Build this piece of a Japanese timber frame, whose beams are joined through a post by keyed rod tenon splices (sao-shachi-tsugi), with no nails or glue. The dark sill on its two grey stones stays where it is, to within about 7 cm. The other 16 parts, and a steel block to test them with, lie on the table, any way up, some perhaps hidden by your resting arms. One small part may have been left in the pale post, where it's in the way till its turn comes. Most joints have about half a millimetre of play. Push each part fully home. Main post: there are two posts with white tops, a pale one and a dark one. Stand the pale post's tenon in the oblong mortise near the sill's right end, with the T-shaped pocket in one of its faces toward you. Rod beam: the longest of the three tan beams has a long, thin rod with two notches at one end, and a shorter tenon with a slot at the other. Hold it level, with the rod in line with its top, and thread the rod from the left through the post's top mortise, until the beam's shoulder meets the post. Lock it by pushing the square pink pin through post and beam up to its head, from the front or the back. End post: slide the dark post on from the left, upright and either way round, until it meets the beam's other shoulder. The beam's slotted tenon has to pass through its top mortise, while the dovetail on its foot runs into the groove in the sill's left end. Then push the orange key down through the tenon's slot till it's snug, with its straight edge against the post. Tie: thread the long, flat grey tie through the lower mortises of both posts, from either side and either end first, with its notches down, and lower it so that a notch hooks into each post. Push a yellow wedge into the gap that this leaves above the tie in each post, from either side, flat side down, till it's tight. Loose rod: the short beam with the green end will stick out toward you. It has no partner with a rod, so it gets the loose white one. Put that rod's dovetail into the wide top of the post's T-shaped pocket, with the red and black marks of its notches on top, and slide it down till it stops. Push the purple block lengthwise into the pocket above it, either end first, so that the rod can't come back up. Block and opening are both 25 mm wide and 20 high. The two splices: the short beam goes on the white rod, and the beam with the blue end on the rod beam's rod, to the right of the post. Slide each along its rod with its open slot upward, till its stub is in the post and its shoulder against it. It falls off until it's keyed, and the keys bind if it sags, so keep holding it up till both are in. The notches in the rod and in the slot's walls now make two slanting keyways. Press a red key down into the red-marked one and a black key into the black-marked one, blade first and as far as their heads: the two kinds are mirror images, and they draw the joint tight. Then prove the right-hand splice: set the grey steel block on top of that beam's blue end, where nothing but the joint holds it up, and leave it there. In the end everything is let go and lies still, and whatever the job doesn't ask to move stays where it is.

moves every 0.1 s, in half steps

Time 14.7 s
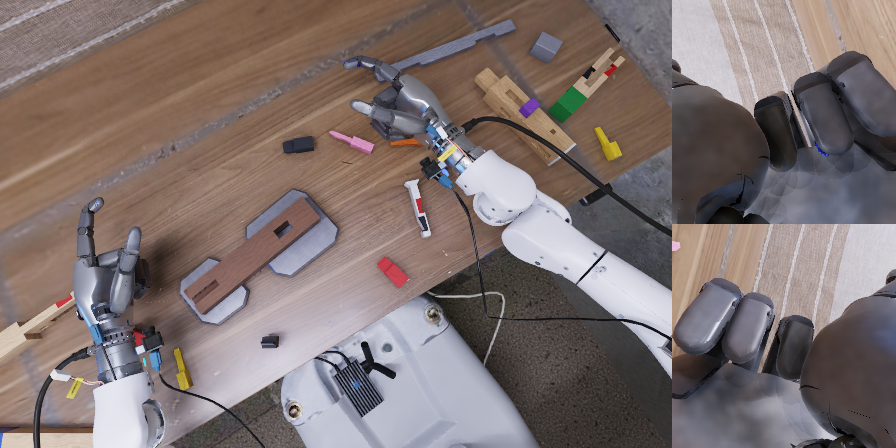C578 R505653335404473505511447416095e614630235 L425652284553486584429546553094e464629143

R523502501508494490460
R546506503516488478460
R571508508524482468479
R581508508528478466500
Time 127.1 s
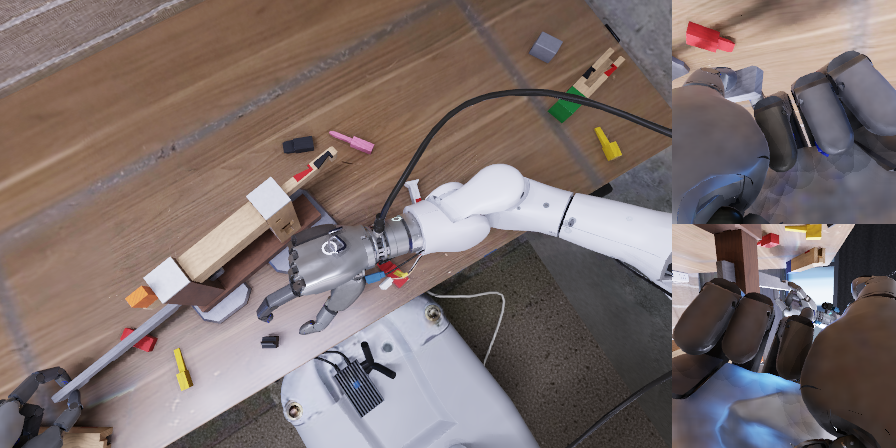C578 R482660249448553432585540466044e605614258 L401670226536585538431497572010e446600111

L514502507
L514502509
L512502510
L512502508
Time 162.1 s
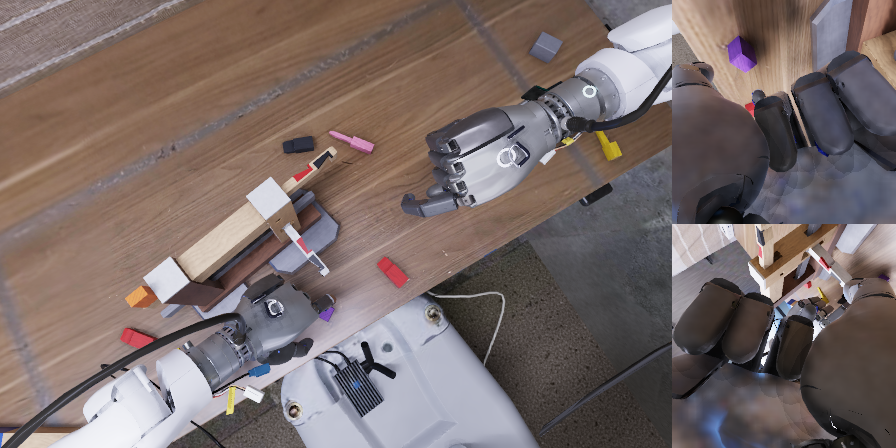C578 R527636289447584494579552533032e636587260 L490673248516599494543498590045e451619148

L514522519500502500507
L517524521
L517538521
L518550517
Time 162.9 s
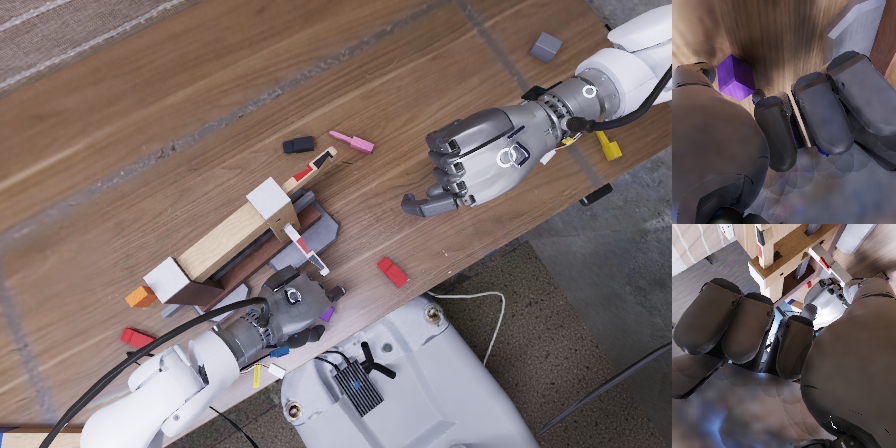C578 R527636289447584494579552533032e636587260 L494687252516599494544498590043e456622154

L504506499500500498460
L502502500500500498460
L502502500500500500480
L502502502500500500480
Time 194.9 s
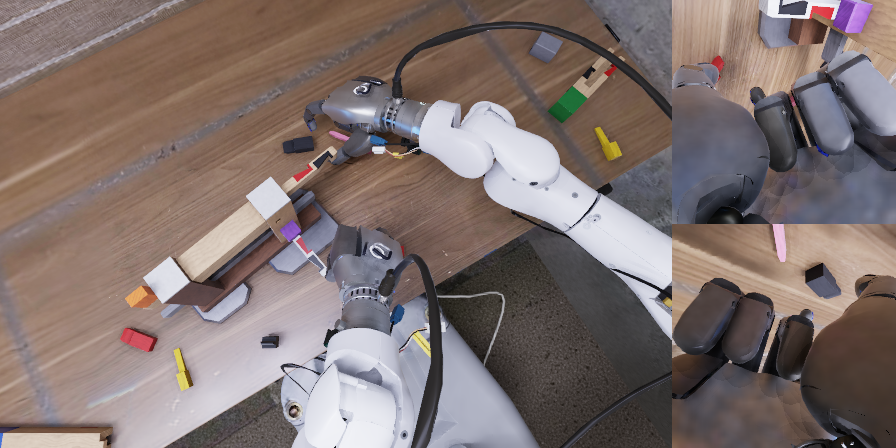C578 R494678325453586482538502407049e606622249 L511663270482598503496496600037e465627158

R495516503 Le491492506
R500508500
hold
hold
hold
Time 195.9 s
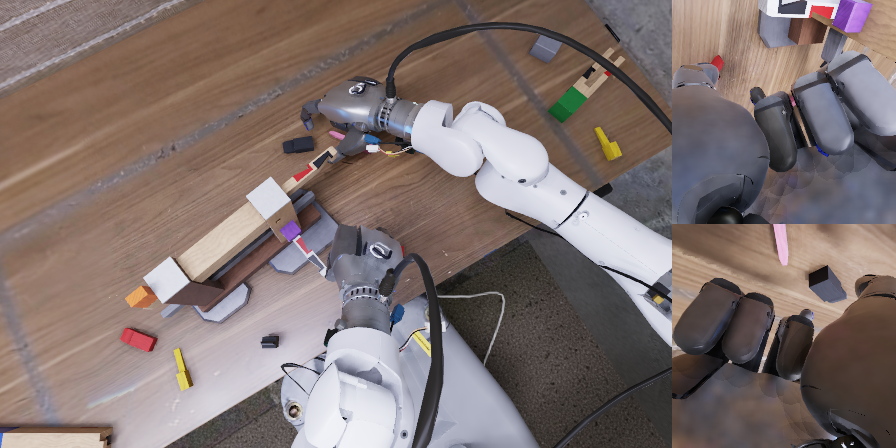C578 R491682328453586482537502407049e602622250 L511663270482598504496496600037e464627158

R461540529
R472542512500500498489
R479546498500500498489
R486536491498500498495
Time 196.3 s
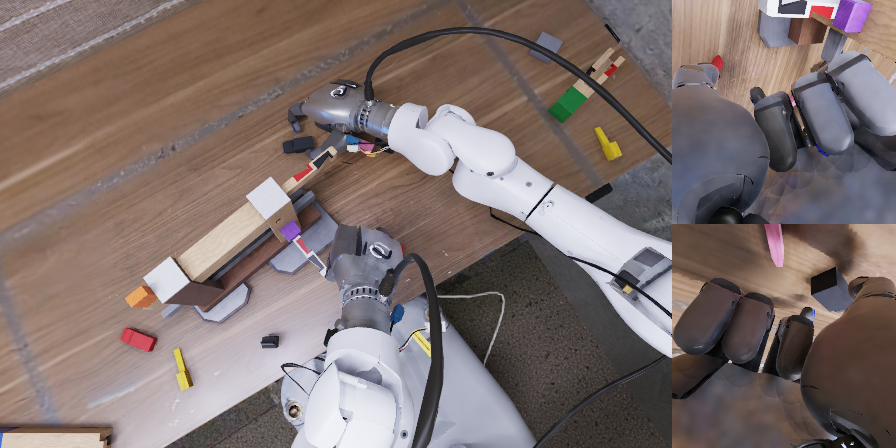C578 R485689330453586482537501407040e593619253 L511663270482598504496496600037e463627158

R494522493
R498504500500500500461
R498502500500500500460
R500502498500500500484
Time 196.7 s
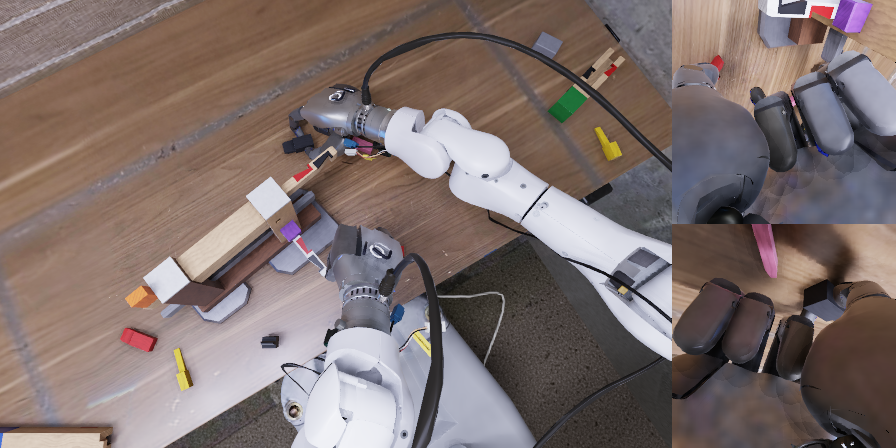C578 R484691329453586482537501407018e591619253 L511663270482598504496496600037e463627158

R500502498500498500484
R500500500500498500484
R500478500
R500456500
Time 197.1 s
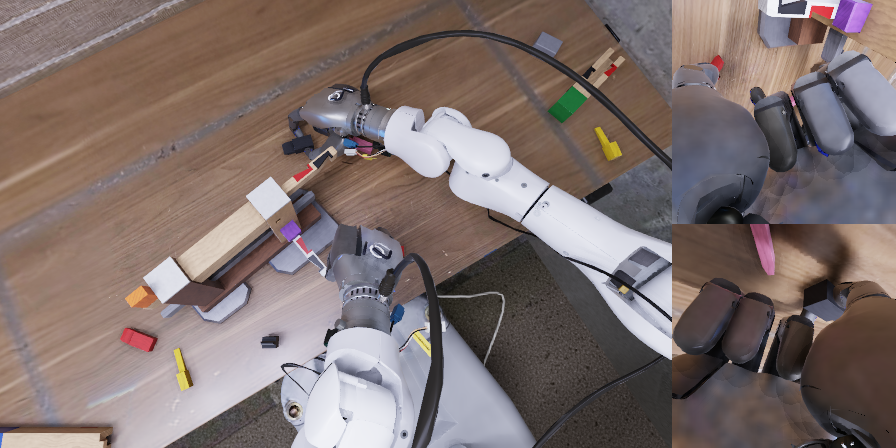C578 R484689329454587481538500407018e592619253 L511663270482598504496496600037e463627158

R498438502
R499436504
R499460504
R499482504
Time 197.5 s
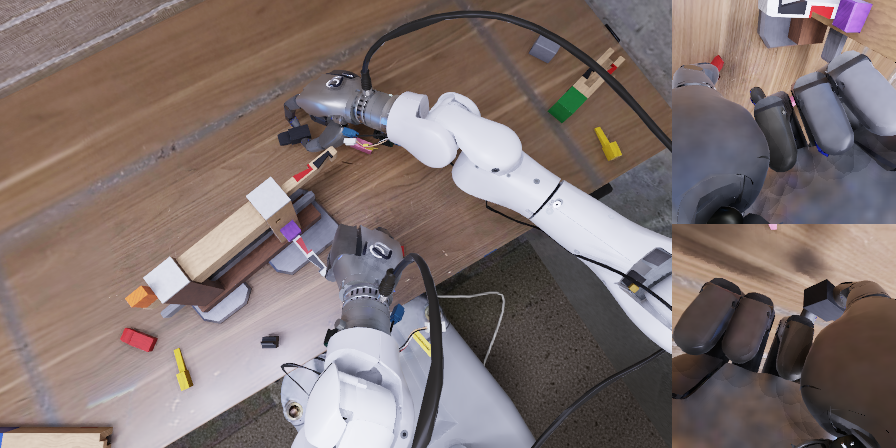C578 R484680329453587482538501407018e595619253 L511663270482598504496496600037e463627158

hold
hold
hold
hold
hold
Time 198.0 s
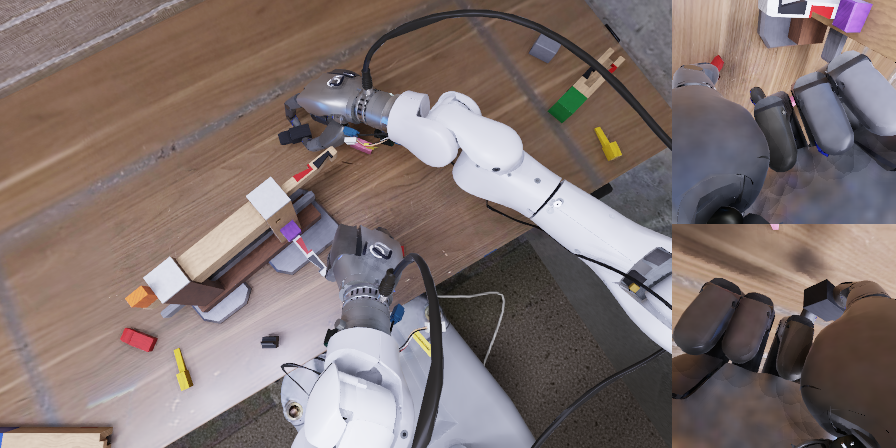C578 R484680329453586482538501407018e596620252 L511663270482598504496496600037e463626158

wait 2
R521502481502514500490 L476472485
R543504462502528500490 L453444469
R551508442500532502490 L439434472
R547504441500530502490 L442440477
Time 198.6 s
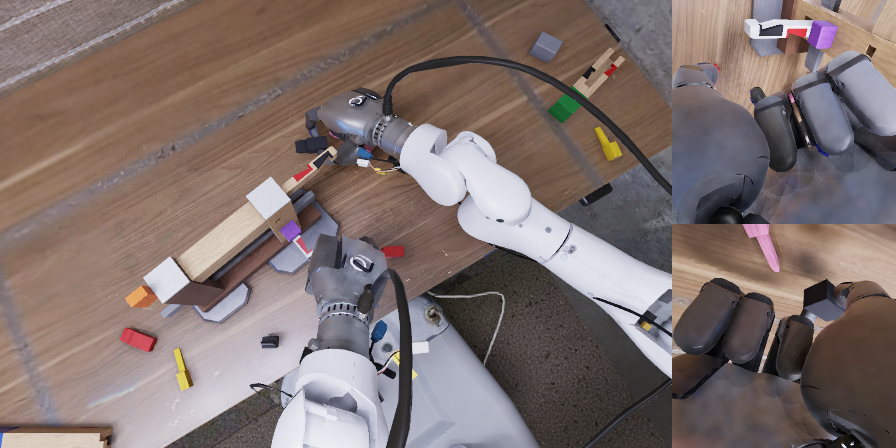C578 R493681323451587492520502402018e603628242 L504654265483598503496496600037e457623154

R550500445502532502490 L457456482
R548500445502532502490 L465464487
R552502436500534502490 L480480492e473476497
R559504430500538502490 L487488497e478478501
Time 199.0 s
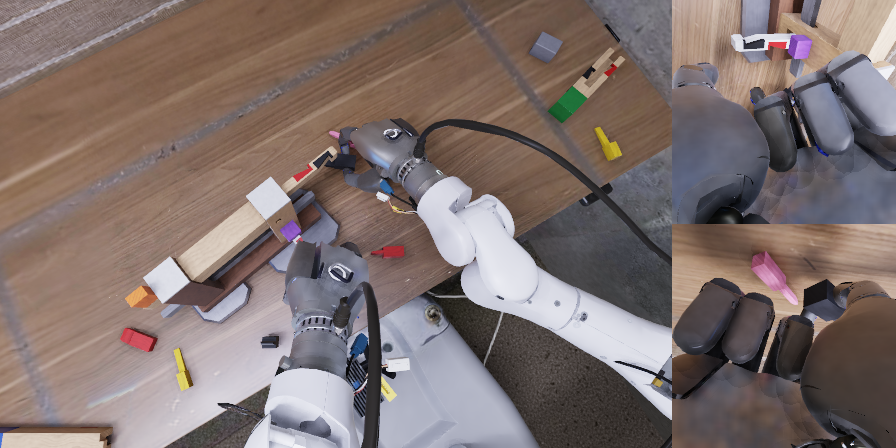C578 R505681315452587507494505400018e608635226 L499648262483598503496496600037e452619152

R559510422498540502490e499532400 L493496497
R557514423498540502490e489528400
R549524432498534502490
R540532445500528502490
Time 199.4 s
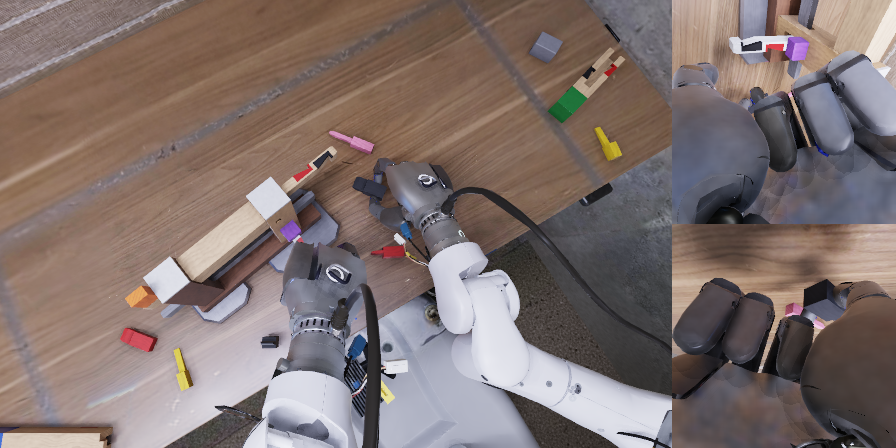C578 R517683303454586521468506406018e607639210 L498648262482598504496496600037e451618152

R520536467500516500490 Le489488506
R505538483 Le487486507
R501530496
R502520500
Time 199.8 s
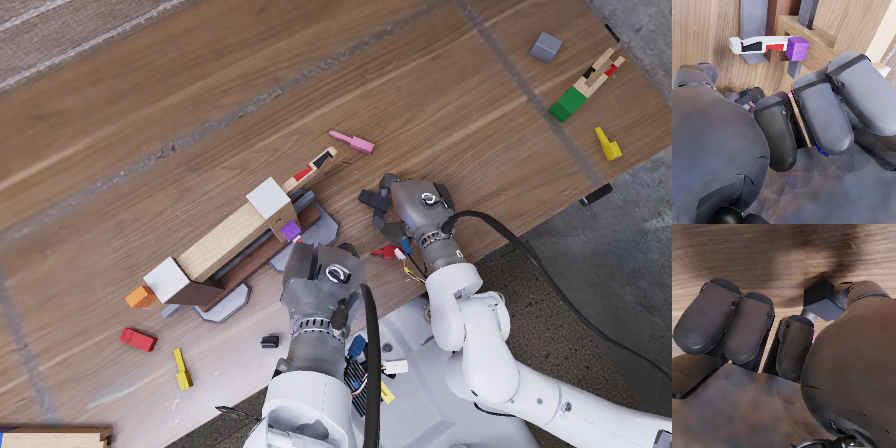C578 R518690300455587523464506407018e606640204 L498648262482598503496496600037e449616152

R502512500e493502485
R500508500e493502485
R500506500 Le489488506
Le489488506
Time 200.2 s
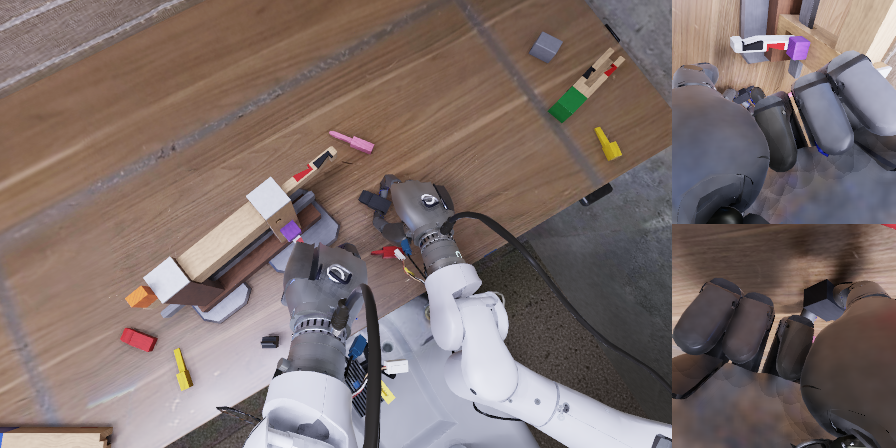C578 R519691300456587523464506407018e605640203 L499648262482598504496496600037e449616153

hold
hold
hold
R500500500500500500514
R500500500500500500511
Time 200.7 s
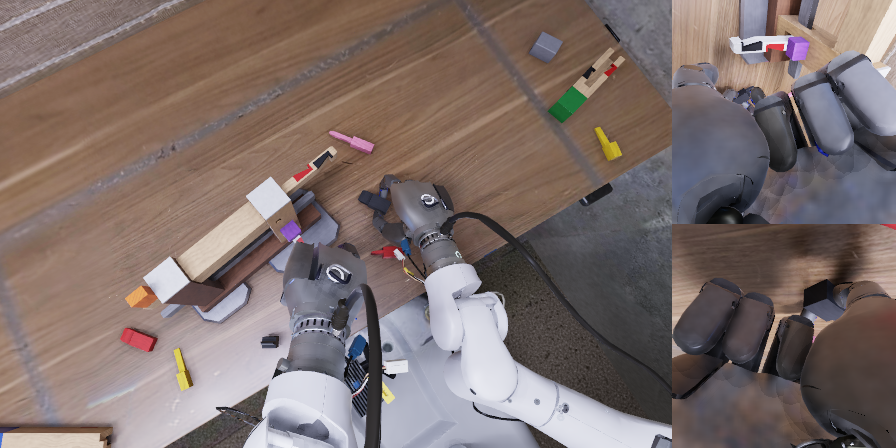C578 R519691300456587523463506407022e605640202 L499648262482598504496496600037e448615153

R500500500500500500509
hold
hold
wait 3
R500498500500500500519
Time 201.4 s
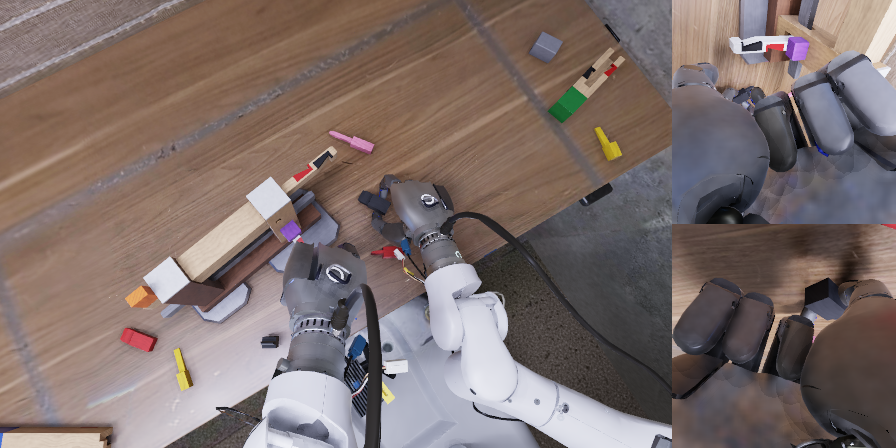C578 R519691300456587523463506407029e605640202 L498648262482598504496496600037e448615153

R500494500500500500519
R511470494500500500510
R524448487
R542442497502494498510
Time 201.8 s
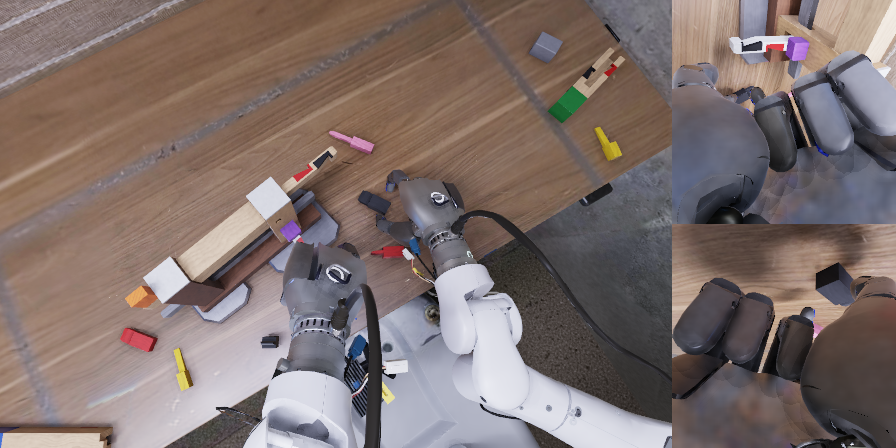C578 R522685299456587522464506407044e610640203 L498648262482598504496496600037e448615153

R557448507501488494510
R581462536503480485524
R596472558506474480520e602460536
R611480573507472476509e606448537
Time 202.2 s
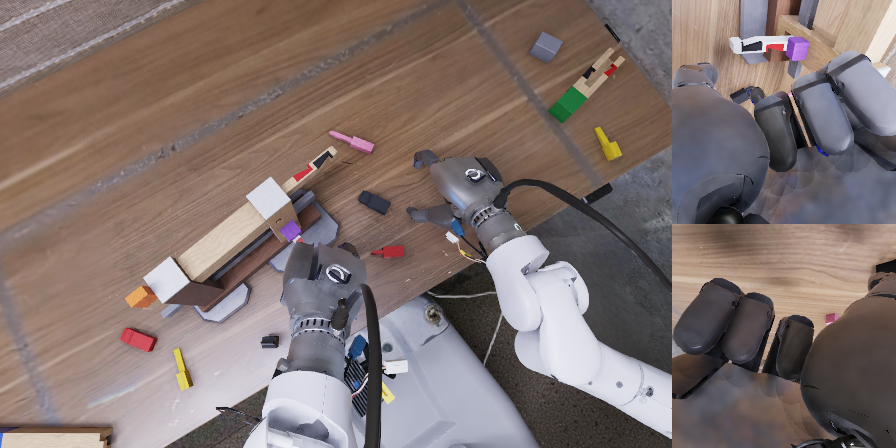C578 R537680305462591516481510402069e627633210 L498648262482598504496496600037e448615153

R616482576507470474500
R619482581509470474500
R619482581509470474500
R621488579506470472500
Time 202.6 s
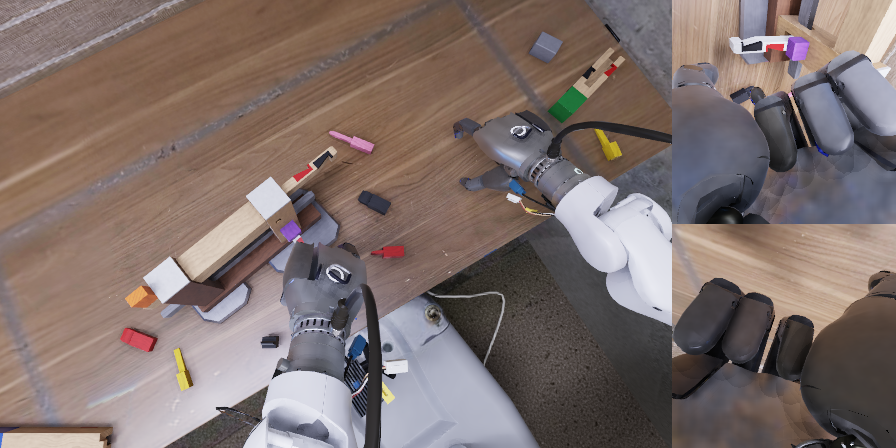C578 R556678317473596513503514401069e645620217 L498648262482598504496496600037e448615153

R621486581506470472500
R621486581509472474500
R621488579507472474500e529430539
R620492577504470473500
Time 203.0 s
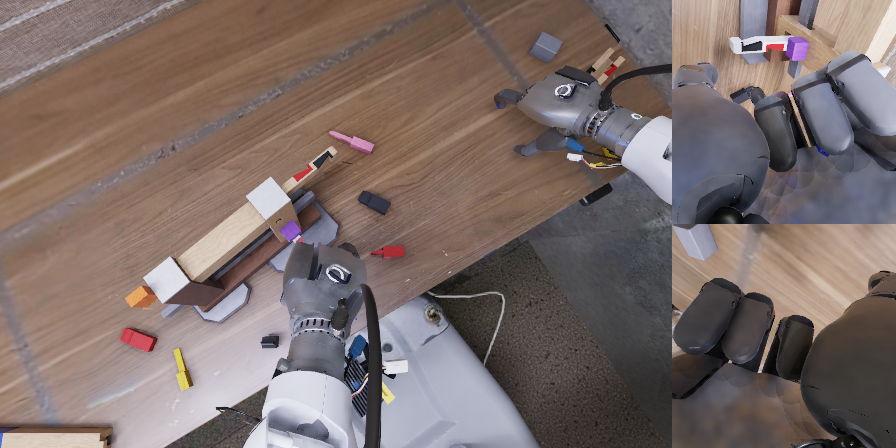C578 R580676332490599512531515406069e654603227 L498648262482598504496496600037e448615153

R621490579504470473500
R621488579507472474500
R620490577505472474500
R617498570503472473500
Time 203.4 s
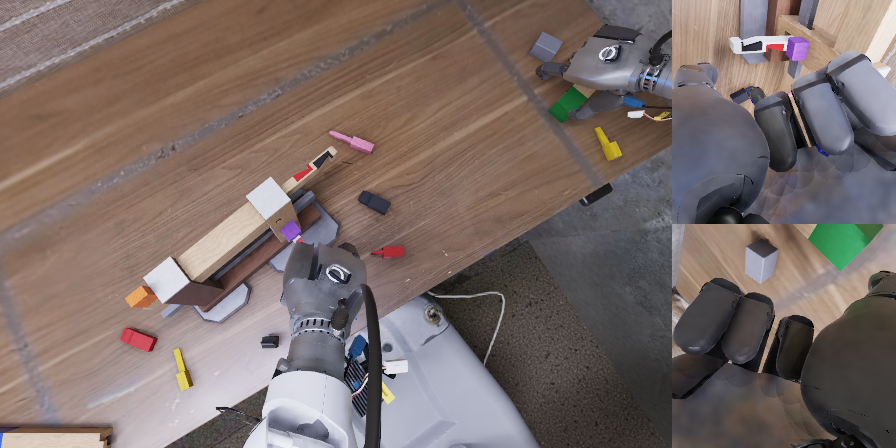C578 R602674347505599516554511417069e652590240 L498648262482598504496496600037e448615153

R616500568503472473500e456482571
R591508553502478481500e453506559
R558508543500488492500
R535504529501492494500
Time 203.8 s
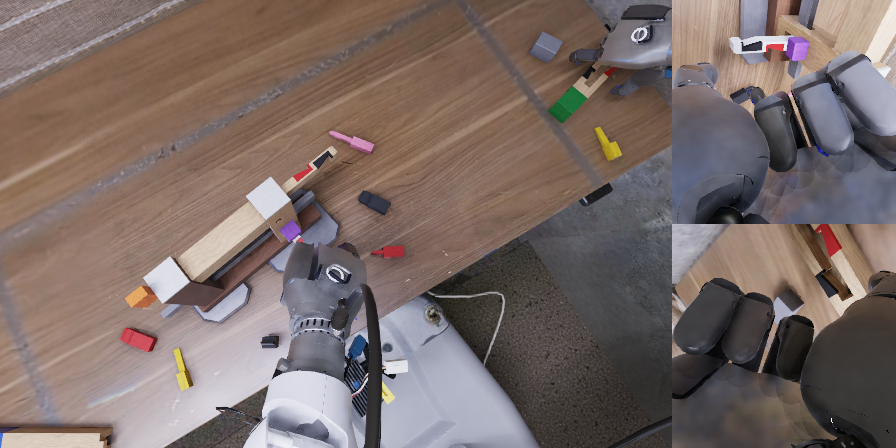C578 R619675357515597520567504426069e644588251 L498648262482598504496496600038e448615153

R525504521501496496500
R510502510
R502502502
hold
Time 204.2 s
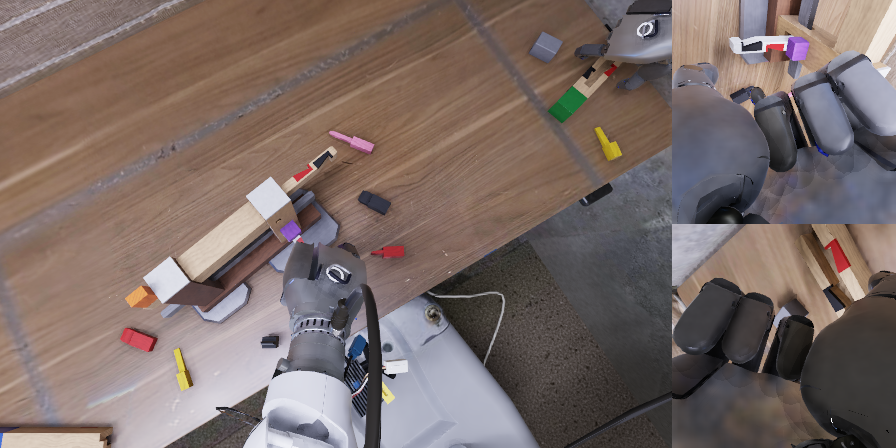C578 R622675359516597520568504427069e642588254 L498648262482598504496496600038e448615153

hold
hold
R505530505
R511560512
R508550507
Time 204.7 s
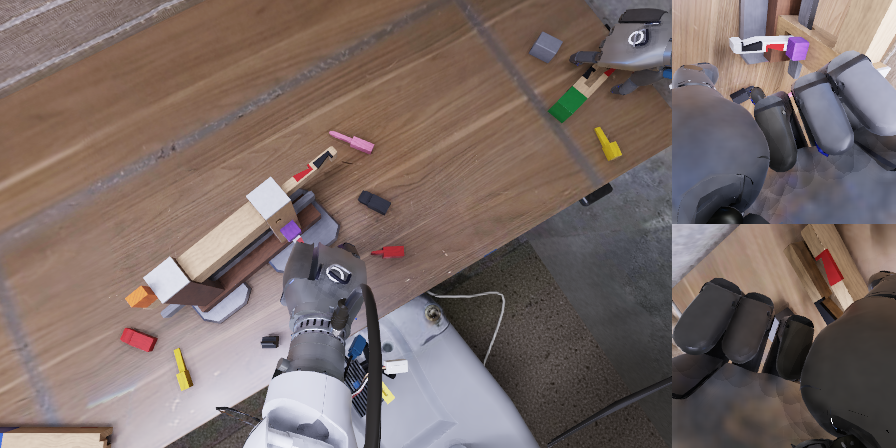C578 R623683360516597520569503428069e638590257 L498648262482598504496496600038e448615153

R506534507498502500489
R509534514500500500489
R504532507500500500495
R501516504
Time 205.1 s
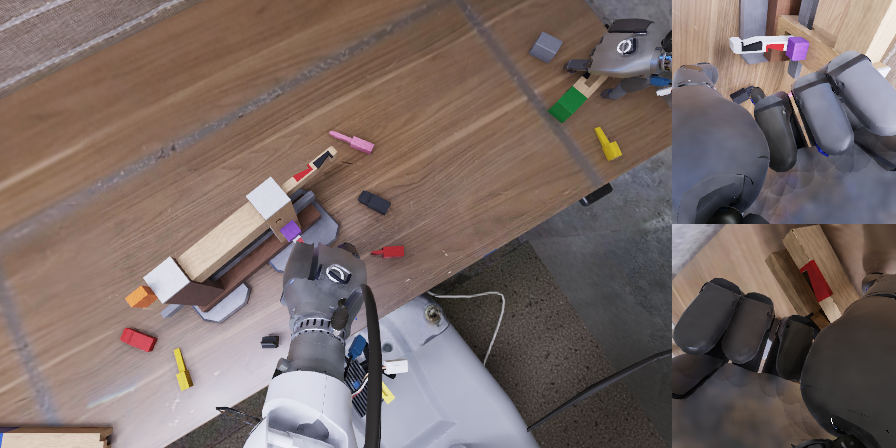C578 R623689361516597520569503428060e631591262 L498648262482598504496496600038e448615153

R505502505500502500460
R502502502500500500460
R500500500500500500466
R500500500500500500469
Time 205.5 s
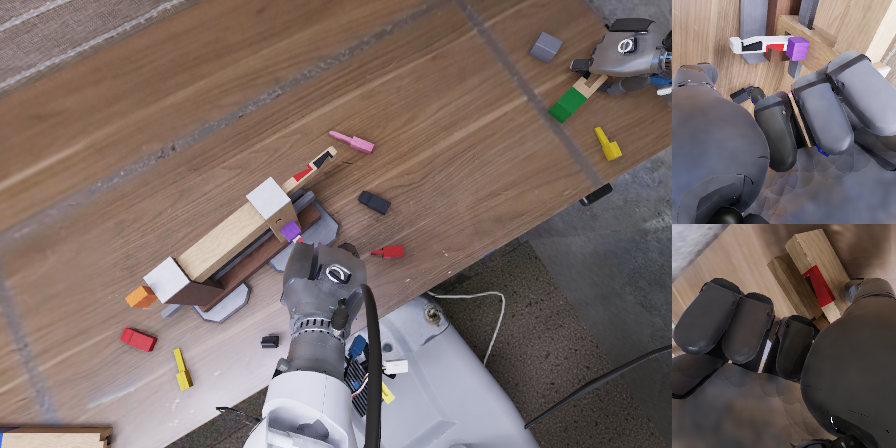C578 R624689361516597520569503428034e630590263 L498648262482598504496496600038e448615153

R500500502500500500469
R500498502500500500469
R500476500
R500454500
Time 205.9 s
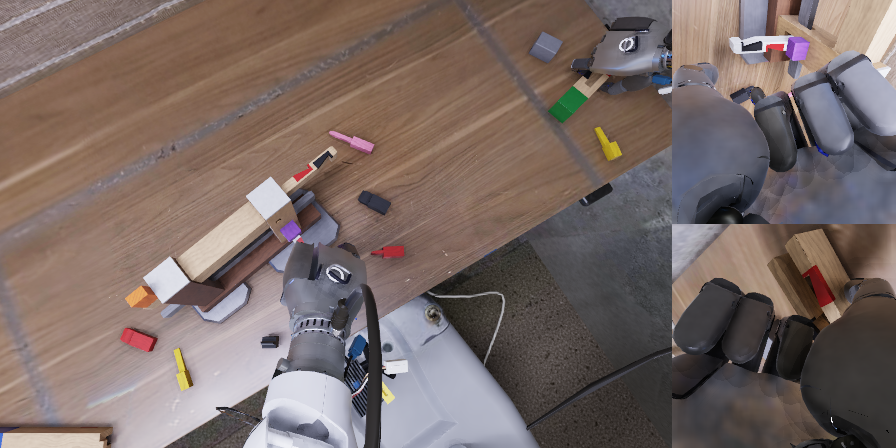C578 R623688361516597519568503427034e631590262 L498648262482598504496496600038e448615153

R501440504
R497438505
R496462503
R501486504
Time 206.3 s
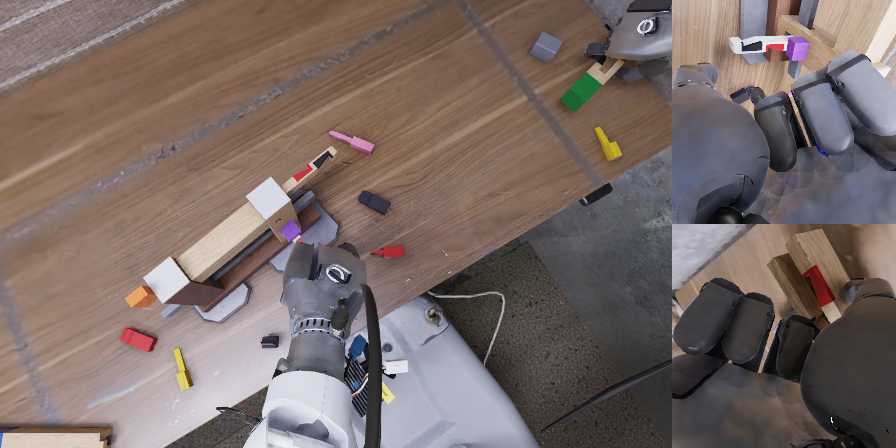C578 R624677362517597520569503427034e637588259 L499648262482598504496496600038e448615153

R500500500
hold
hold
hold
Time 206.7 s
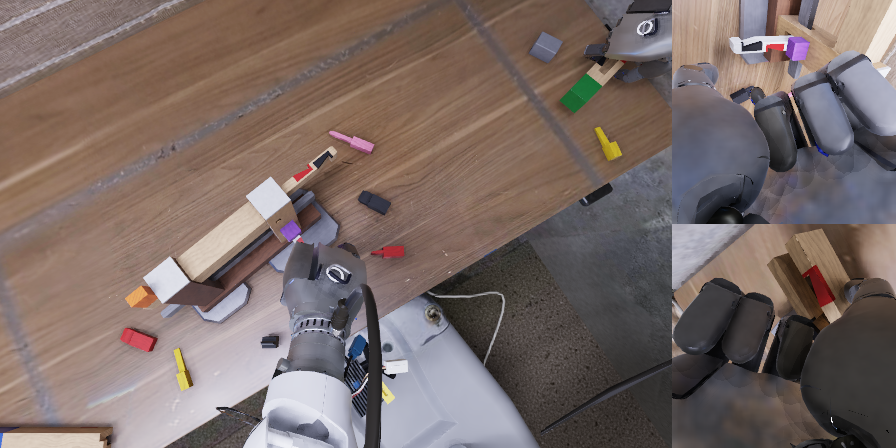C578 R624678361517597520569503428034e638588258 L499648262482598504496496600038e448615153

hold
R460486486500494500490 L481478498496492489521
R422476469502488500490 L462456494491484477521
R394470461502480498490 L438436499491478475510
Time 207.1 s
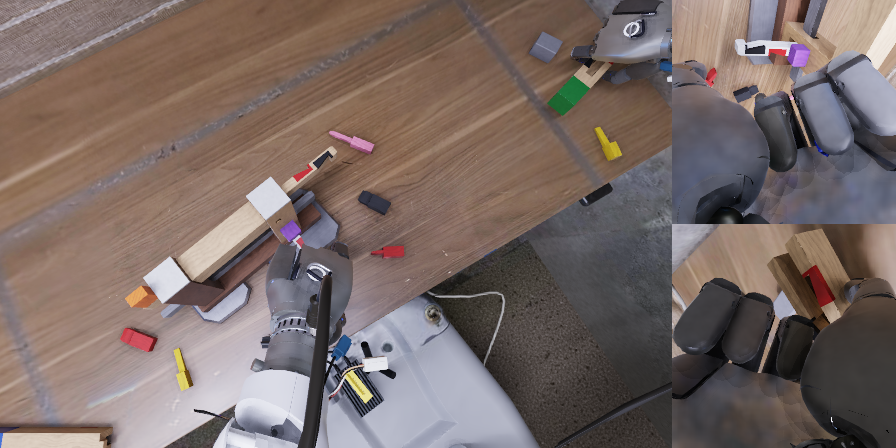C578 R614675358515597520572503431034e641589254 L496644260493600497490502599057e446612152

R393474459501480496490 L436432499490478473500
R388468462504482497490 L436432499490478471500e463450489
R388464464505482497490e505524483 L432432498490476471500e461444488
R390462462504482499490e498528488 L426432499491476475500
